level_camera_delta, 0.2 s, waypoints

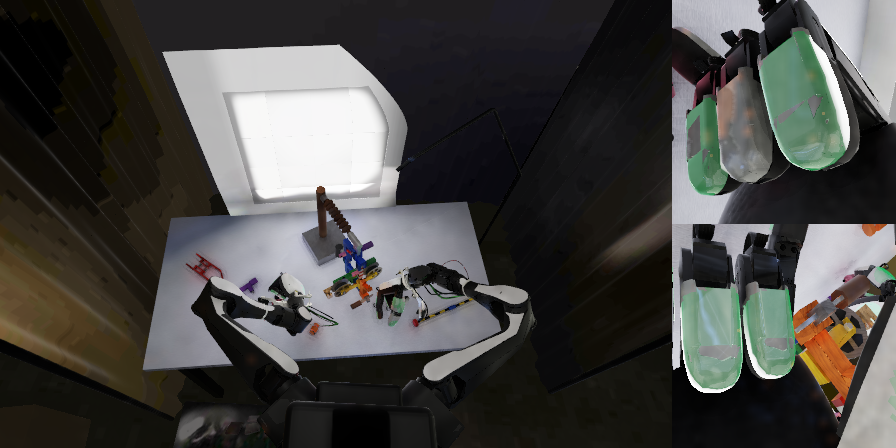R 168 1252 469, -71 18 -68, 42 -67 -62, 50, tips 43 114 76, 49 39 82, 24 79 11, 36 79 -5, 51 78 -21. L -209 1281 541, -36 93 -1, -2 0 100, 16, tips 21 -97 66, 22 -53 69, 16 -78 7, 32 -76 -5, 50 -74 -17. Camera 1306, 0 83 56, 100 0 0

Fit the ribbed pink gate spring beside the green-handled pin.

R500500500500500500505t500499500i500501500 L501486500500500499484t500500500
